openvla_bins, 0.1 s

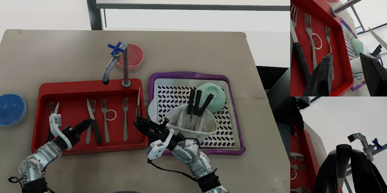R -22 76 748, -86 -50 7, 39 -74 -54, 17. L -196 86 839, 59 -53 61, 53 -32 -78, 35. Camera 885, 6 -52 -85

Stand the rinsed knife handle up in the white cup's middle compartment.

134 124 123 115 124 133 0 120 129 130 126 119 135 112
